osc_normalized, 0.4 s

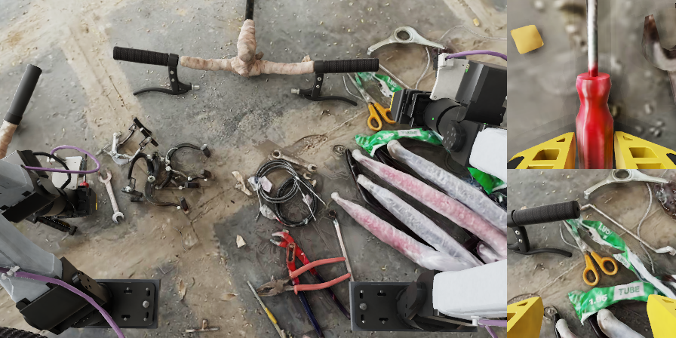R 377 -314 218, 64 4 -77, -3 -100 -7, 67. L 206 398 17, 16 0 -99, 7 -100 1, 22. Camera 54 5 921, 25 0 -97, 1 -100 0

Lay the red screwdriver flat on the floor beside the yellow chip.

[0.000, 0.000, 0.000, 0.000, 0.000, 0.000, -0.45, -0.036, 0.006, 0.008, -0.005, 0.039, 0.049, 0.01]
